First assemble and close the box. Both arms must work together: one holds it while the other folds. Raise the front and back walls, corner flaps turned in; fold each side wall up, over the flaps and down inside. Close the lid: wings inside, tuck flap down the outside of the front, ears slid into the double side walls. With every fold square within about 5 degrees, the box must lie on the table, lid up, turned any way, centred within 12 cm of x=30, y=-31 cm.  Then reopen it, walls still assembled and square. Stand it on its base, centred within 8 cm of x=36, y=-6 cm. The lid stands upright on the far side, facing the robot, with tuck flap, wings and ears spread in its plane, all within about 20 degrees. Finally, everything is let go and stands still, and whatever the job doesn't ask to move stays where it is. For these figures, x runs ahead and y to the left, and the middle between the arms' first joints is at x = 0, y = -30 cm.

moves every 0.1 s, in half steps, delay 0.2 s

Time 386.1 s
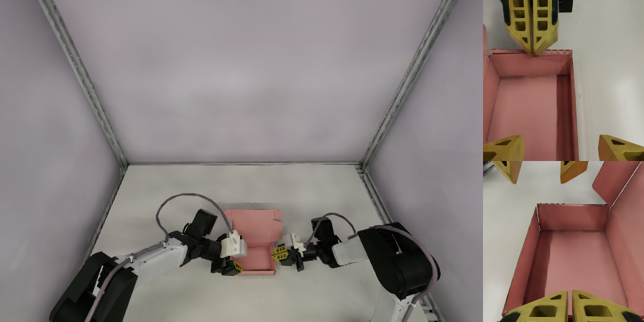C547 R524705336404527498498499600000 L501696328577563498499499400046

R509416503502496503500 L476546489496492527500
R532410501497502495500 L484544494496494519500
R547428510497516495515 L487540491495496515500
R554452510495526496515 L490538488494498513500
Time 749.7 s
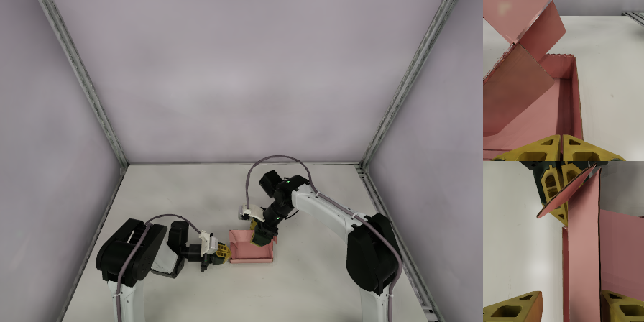C547 R506687342444579475499530595030 L490705338598517503504498400000

R500496500500500500494 L498508504495496503500
R500494500500500500495 L498510504495496503500
R500494500 L498508504495496503500
R500494500 L498508504495496503500
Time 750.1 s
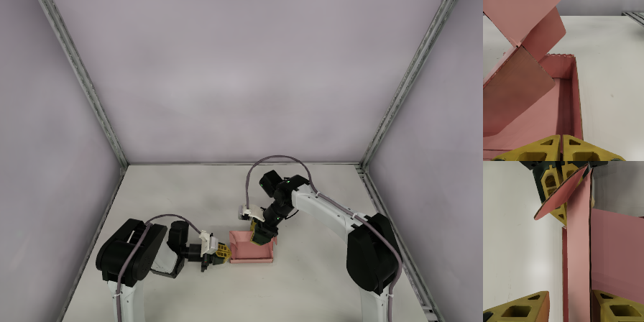C547 R506687342444579475499530595022 L490705338598517503504498400000

R500494500 L496508505495496503500
R500494500 L498508504495496503500
R500496500500500500495 L498508504495496503500
R500494500500500500495 L498510504495496503500
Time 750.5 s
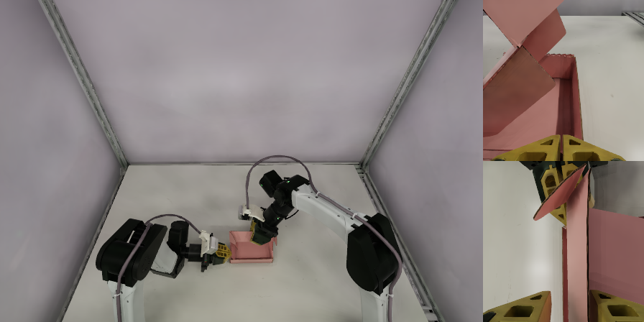C547 R506687342444579475499530595021 L490705338598517503504498400000

R500496500500500500494 L498508504495496503500
R500496500500500500494 L498508504497496502500
R500496500500500500495 L498508504495496503500
R500496500500500500495 L498508504495496503500
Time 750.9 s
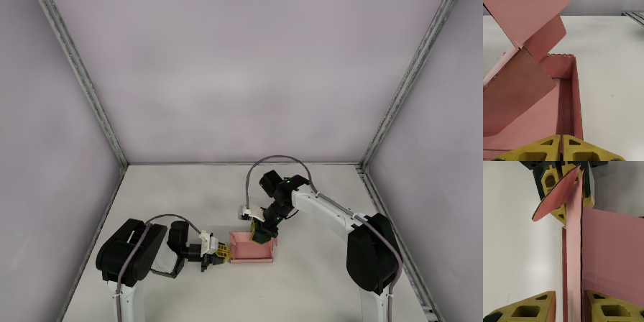C547 R506687342444579475499530595013 L490705338598517503504498400000

R500496500500500500495 L498508504
R500496500500500500495 L498508504
R500496500 L498508504
R499496503 L498508504
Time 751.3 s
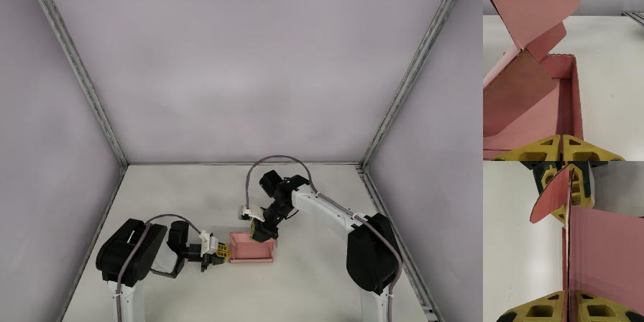C547 R506687342444579475499530595002 L490705338598517503504498400000

R499496503 L498508504
R499496503 L498506504
R500494504 L498506504
R500490507504500500500 L498506504
R499486510 L498506504
R500484514507500500500 L498506504
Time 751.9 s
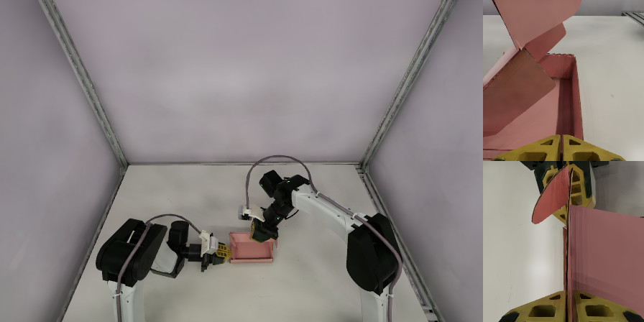C547 R506687342444579474499530595001 L490705339598517503504498400000

R500480519509500499500 L499506503
R500480522510500501500 L499506503
R499478529510500501500 L497506502
R501478531511498502500 L498506504
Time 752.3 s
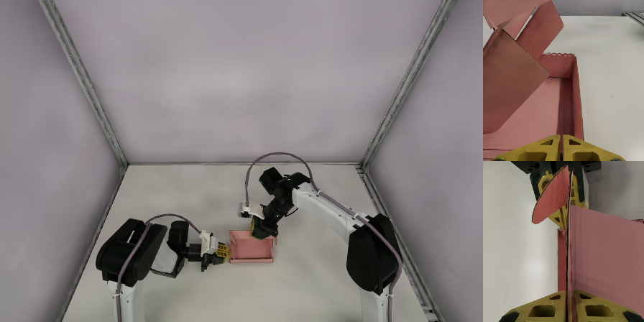C547 R506685344445580477500527596001 L490705339598517503504498400000

R500480538513498501500 L498506504
R500486540514498503500 L498508504
R498492544514496503500 L499508506
R495500548514496503500 L497510507
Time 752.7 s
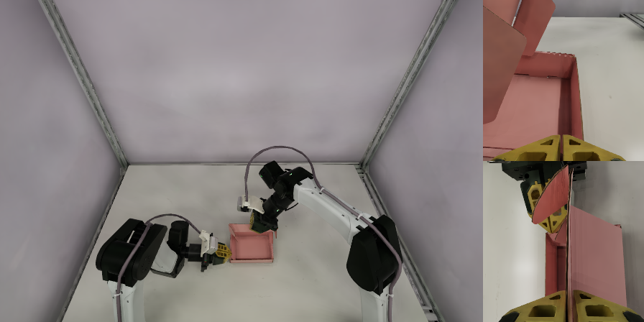C547 R506679348445582484501520598001 L490705338599516502503498400000

R495508541511496502500 L497510507498494504500
R496514538509496503500 L497510507498494504500
R496516538508496502500 L497510507498494504500
R496516543511496502500 L497512507498494504500
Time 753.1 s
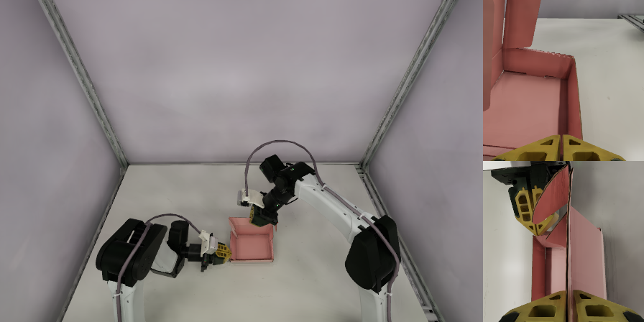C547 R506676351445583488500515599001 L490704338599516502502498400000

R497518540508496502500 L497512507498494504500
R498520537508496502500 L497512507498494504500
R498520542509498503500 L497512507498494504500
R497520540509498503500 L497512507498494504500
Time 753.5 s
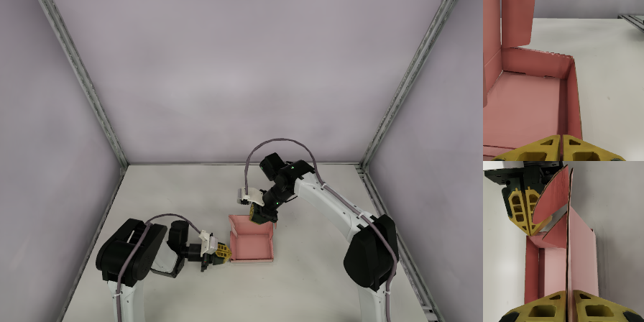C547 R505676354445583490500512599001 L490704338599516502502498400000

R496520543511498502500 L497512507498494504500
R496520545511498502500 L497512507498494504500
R496522543511498502500 L497512507498494504500
R497522540508498502500 L497512507498494504500
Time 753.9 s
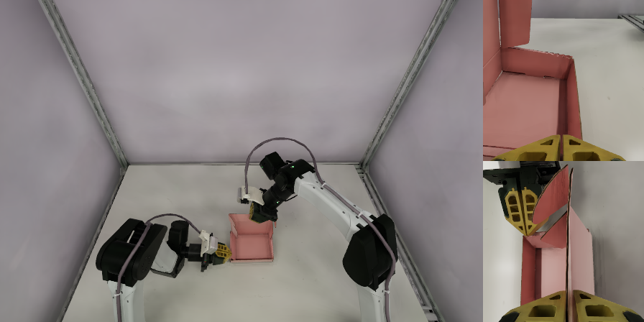C547 R505676355445583491499511599001 L490704338599516502502498400000

R497522535508498502500 L497512507498494504500
R497522535508498502500 L497512507498494504500
R497522533507498503500 L497512507498494504500
R497522533507498503500 L497512507496494505500
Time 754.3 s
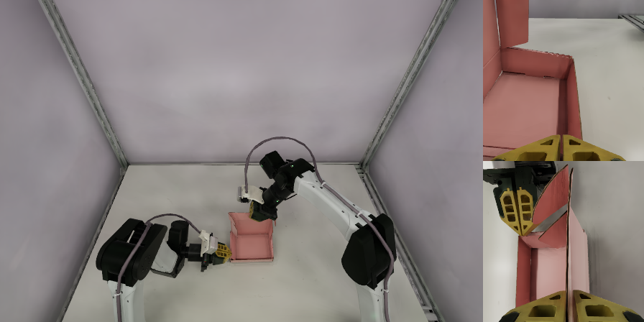C547 R505676356445583492499509600001 L490704338599516502502498400000

R497522533507498503500 L497512507498494504500
R497522533507498503500 L497512507498494504500
R497522533507498503500 L497510507498494504500
R497520528 L498512504496494505500
R497512518 L497510502497496502500
R497504507 L497508499
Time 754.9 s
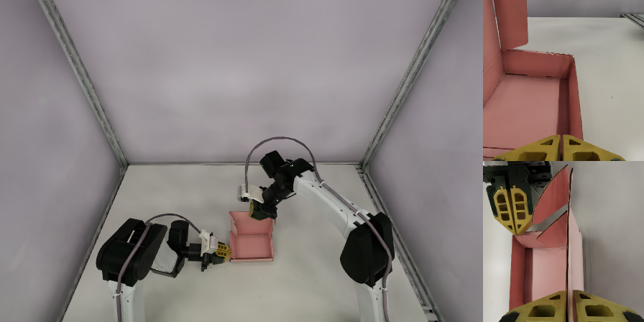C547 R505677358445583492499508600001 L490705339599516503503498400000

R498500504 L498508497
L498508497
L498508497
L498508497
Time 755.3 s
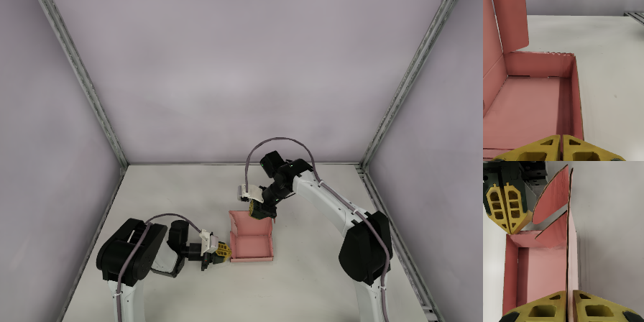C547 R505679360445583493498507600001 L490705339598517504505498400000

L498508497
L498508497
R498504501 L498508497
R498506501 L498508497
R498506501500502500518 L498508497
R498506501500502500518 L498508497
R499508498499502498512 L497508495
R503510493 L497508495
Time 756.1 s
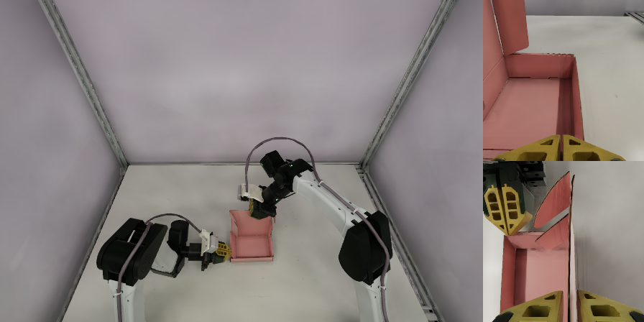C547 R505678360444583494498506600006 L490705340598517504505498400000

R505510490495502496500 L497508495
R505510490493502497500 L497508495
R511492488493502497505 L497508495
R517476489492502495505 L497508495
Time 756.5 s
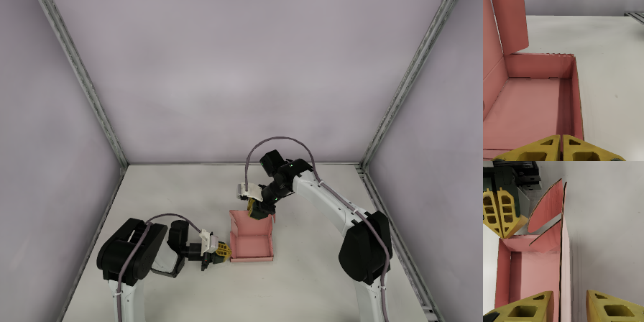C547 R504678361443582496498504600017 L490705340598517504505498400000

R527454487494502494505 L497508495
R535446485491502494500 L497508495
R537470476486516490500 L497508495
R534494471482530487500 L498508497
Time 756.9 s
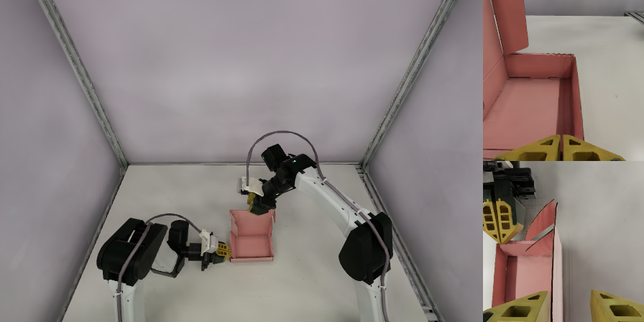C547 R504671364441581499498499600023 L490705340598517504505498400000

R532506468480542487500 L497508495
R534496468484550486500 L497508495
R534478478495556489500 L497508495
R534472486500558488500 L498508497
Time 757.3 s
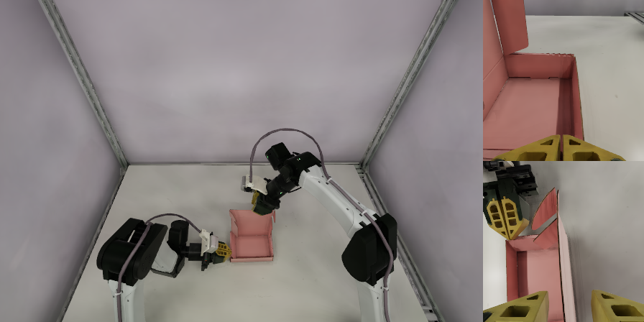C547 R508671362443582499509508599024 L490705340598517504505498400000

R532478484500560488500 L497508495
R530486483498560489500 L497508495
R531494478497560488500 L497508495
R535496480499562487500 L497508495
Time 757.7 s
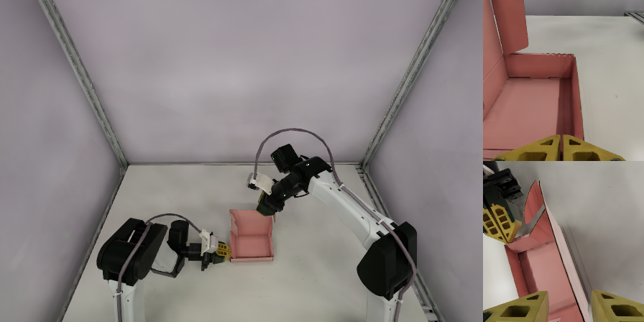C547 R512668360447584511533509594024 L490705340598517504505498400000

R536496479500562488500 L497508495
R539498480500562488500 L497508495
R539500480502562489500 L498508497
R540502481502562489500 L497508495
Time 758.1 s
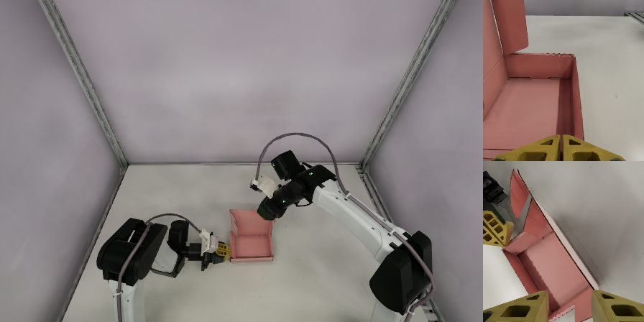C547 R515668357454586520555510583024 L490705340598517504505498400000

R539506480502564489500 L497508495
R539506482502564489500 L497508495
R540510484504564488500 L497508495
R540512484504564488500 L497508495
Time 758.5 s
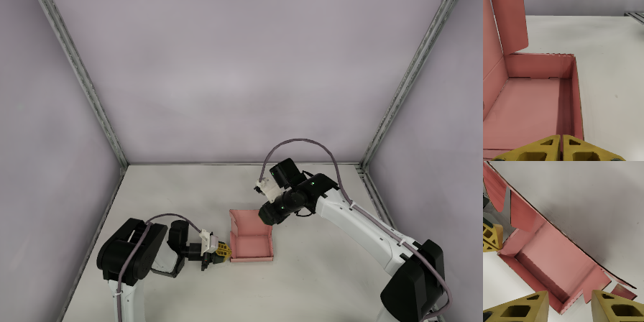C547 R517669354463588528574510566024 L490705340598517504505498400000

R538512485504564488500 L497508495
R537508488507562488500 L498508497
R534504490507550488500 L497508495
R536508489506552487500 L497508495
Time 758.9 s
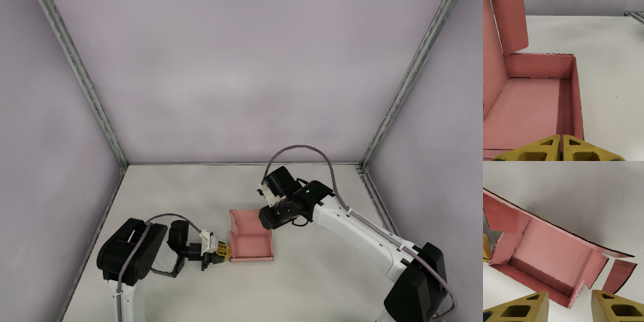C547 R519672352474590534589508546024 L490705340598517504505498400000

R537510488504554488500 L497508495
R536516486502560485500 L497508495
R536520486501562483500 L497508495
R536518489500548481500 L497508495
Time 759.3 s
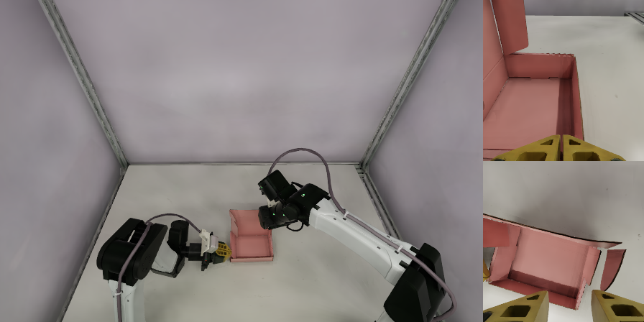C547 R519672352482590539596508527024 L490705340598517504505498400000

R533512493501534483500 L497508495
R533504496504522483500 L497508495
R530500495505516485500 L497508495
R527500494505512485500 L497508495
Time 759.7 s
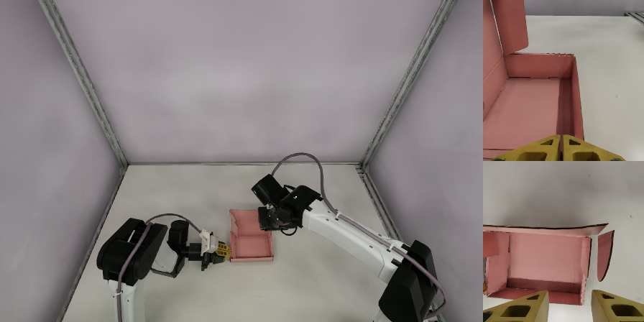C547 R520675351491591540599506509024 L490705340598517504505498400000

R526500495505510485500 L497508495
R526500495505510485500 L497508495
R526500495505510485500 L498508497
R526500495505510485500 L497508495
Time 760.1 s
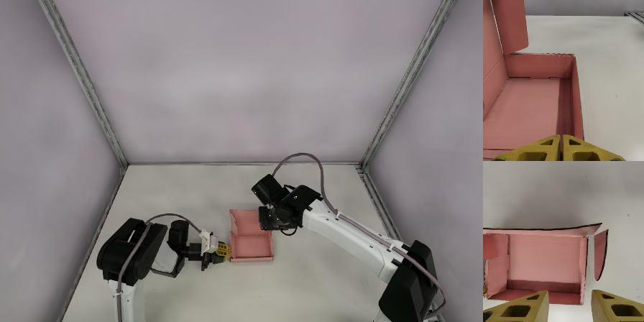C547 R520675351491591540600507507024 L490705340598517504505498400000

R526500495505510485500 L497508495
R527500494505510485500 L497508495
R523500495505508485500 L497508495
R520500494504506488500 L497508495
R518500495504506488500 L497508495
R518500495504506488500 L497508495
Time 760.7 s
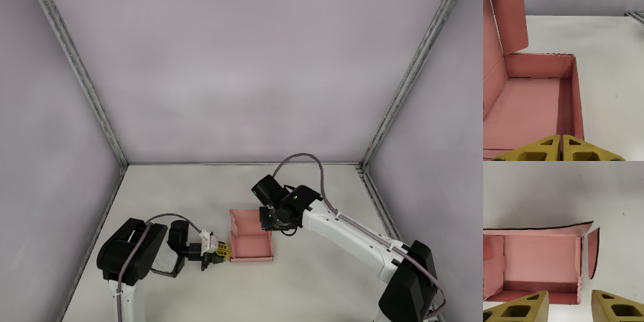C547 R521675351493591540600505505024 L490705340598517504505498400000

R517500496504506488500 L497508495
R517500496504504488500 L497508495
R518500498505504490500 L497508495
R518500498505504490500 L497508495
R518500498504504488500 L497508495
R518500498505504490500 L497508495
R518500498505504490500 L497508495
R518500498505504490500 L497508495
R518500498504504488500 L497508495
R518500498504504488500 L497508495
R517500496503504491500 L497508495
R514500496503504491500 L497508495
R514500496503504491500 L497508495
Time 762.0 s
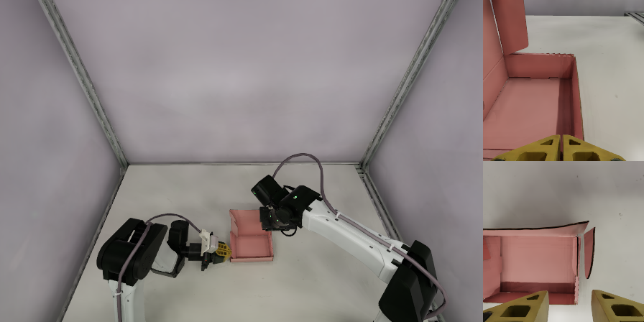C547 R522675351495591541600504505024 L490705340598517504505498400000

R514500496502504492500 L497508495
R514502496502504492500 L497508495
R514500496502504492500 L497508495
R515504497502504492500 L497508495
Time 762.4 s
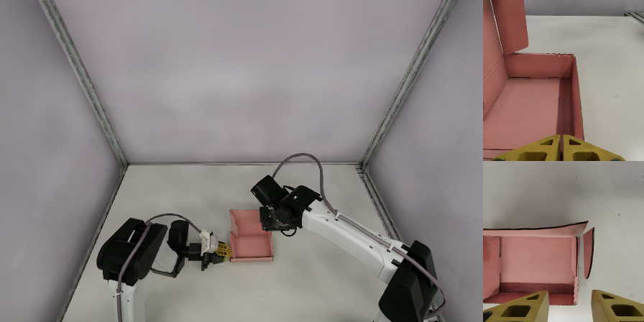C547 R522675351495591541600503505024 L490705340598517504505498400000

R517508501502504492500 L497508495
R518516505502504492500 L497508495
R517524508502504492500 L498508497
R516536514502504492500 L497508495
R512546516502502492500 L497508495
R512556519502502492500 L497508495
R512556523502502492500 L497508495
R514544522503502493500 L497508495
R516538521503502493500 L498508497
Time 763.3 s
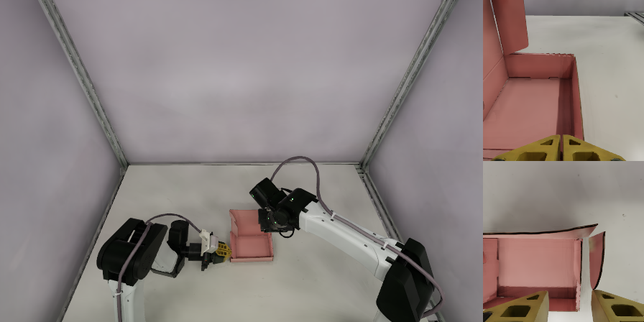C547 R521679352496591541600503505024 L490705340598517504505498400000

R516536518503502493500 L497508495
R515538516502502492500 L497508495
R516536514502502492500 L497508495
R518536513500502493500 L497508495
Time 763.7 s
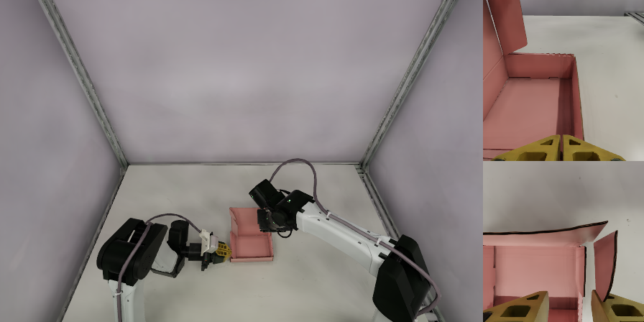C547 R521682354495591542600503504024 L490705340598517504505498400000

R519534511500502493500 L497508495
R521532510500502493500 L497508495
R520532509499500491500 L497508495
R519532507499500491500 L497508495
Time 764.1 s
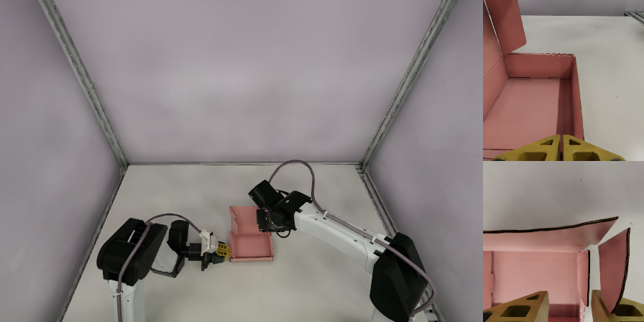C547 R520684355495591542600503504024 L490705340598517504505498400000

R518528505499500491500 L497508495
R519526504500500493500 L497508495
R519524504500502493500 L497508495
R520524501500502493500 L497508495
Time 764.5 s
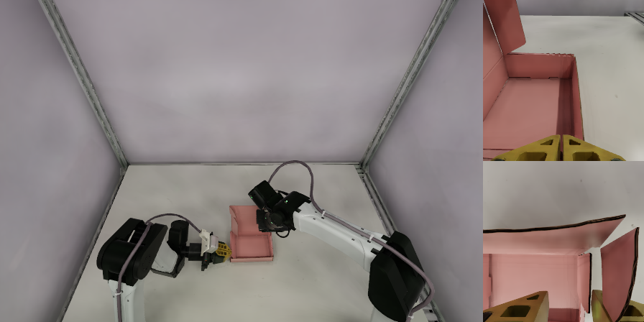C547 R520686356495591542600503504024 L490705340598517504505498400000

R520520501500502493500 L497508495
R520522501499502491500 L497508495
R520520501499502491500 L497508495
R520520501500502493500 L497508495
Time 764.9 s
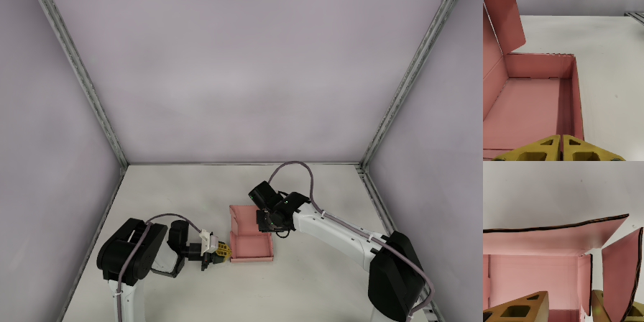C547 R520686357495591542600503504024 L490705340598517504505498400000

R520520501499502491500 L497508495
R520520501499502491500 L497508495
R520520501499502491500 L497508495
R520520501499502491500 L497508495
R520520501499502491500 L498508497
R520518501500502493500 L497508495
R515512502500502493500 L497508495
R509504503 L497508495
R505500504 L497508495
R502498503 L498508497
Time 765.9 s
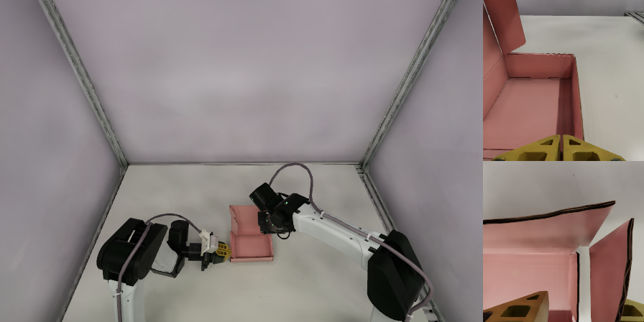C547 R522689356498591541600501504024 L490705340598517504505498400000

R502498503 L497508495
R502498503 L497508495
R502498503 L497508495
R502498503 L497508495
L497508495
L497508495
L497508495
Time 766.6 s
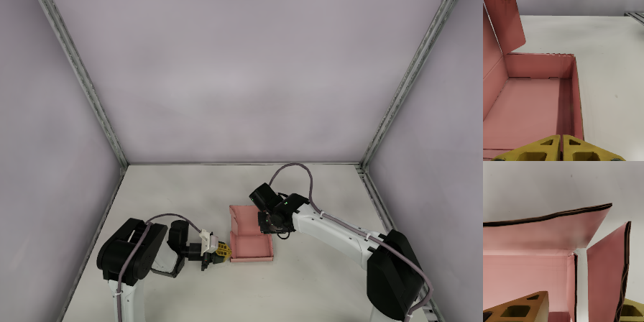C547 R523689356499591541600500503024 L490705340598517504505498400000

L497508495
L498508497
R500500504498500501495 L497508495
R502500511497500502495 L497508495
R503498515494500502494 L497508495
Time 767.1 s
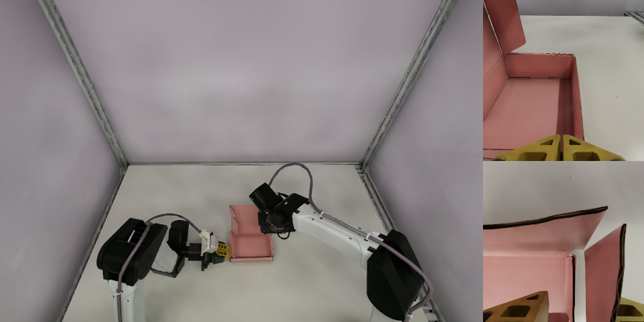C547 R523689357499591542600499503023 L490705340598517504505498400000

R501494516492498503494 L497508495
R495488510493498504494 L497508495
R492488498493496504494 L497508495
R492490491493496504500 L497508495
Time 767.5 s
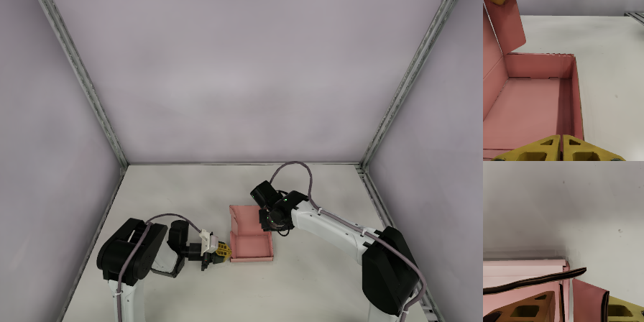C547 R524690360501591541600498502015 L490705340598517504505498400000

R492492488493498504500 L497508495
R494492490493498504500 L497508495
R494492490493498504500 L497508495
R494492490493498504500 L498508494
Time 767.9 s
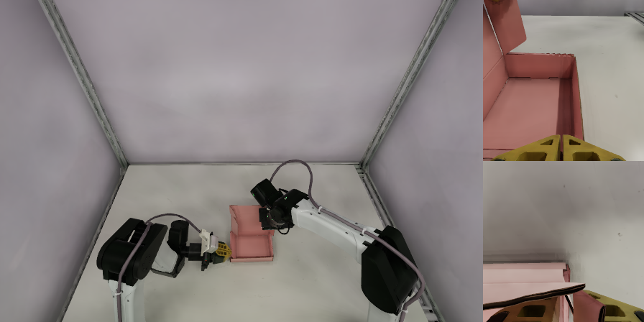C547 R524690360501591541600498503010 L490705340598517504505498400000

R494492490493490504500 L497508495
R496490491493482507500 L497508495
R497492492495472508500 L497508495
R500490493497464509500 L498508494
R500490493499456510500 L497508495
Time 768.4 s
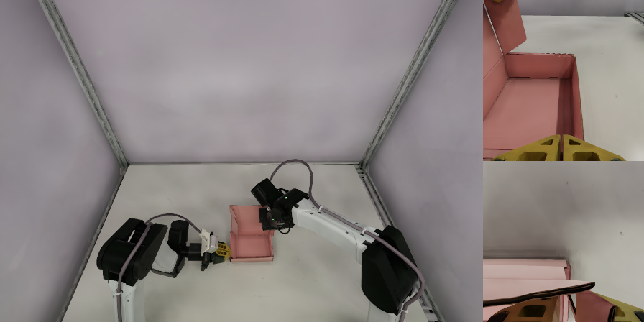C547 R524690360500592540600498506010 L490705340598517504505498400000

R501482490500448512500 L497508495
R500476493504444514500 L498508494
R500474493504442514500 L498508494
R500476496507440515500 L497508495
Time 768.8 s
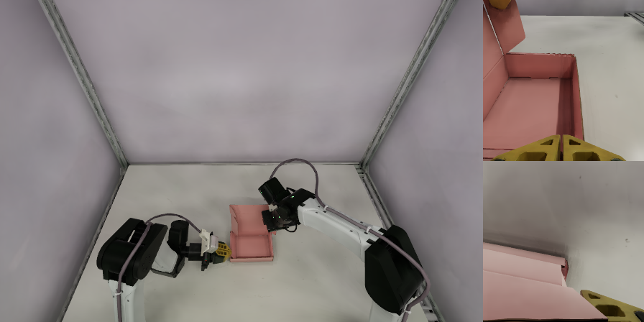C547 R526692360491593535597500526010 L490705340598517504505498400000

R497476495507440515500 L497508495
R495476496507438515500 L498508494
R496476493506438513500 L498508494
R496476493508438512500 L497508495
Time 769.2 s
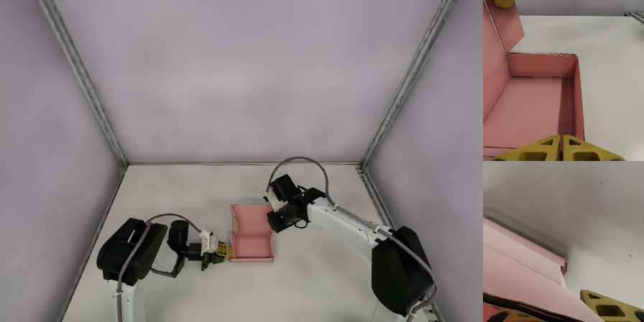C547 R527692360478593530586504550010 L490705340598517505505498400000

R493476493506438513500 L498508494
R490478492505436511500 L498508494
R487478491503436512500 L498508494
R482480495503436512500 L498508494
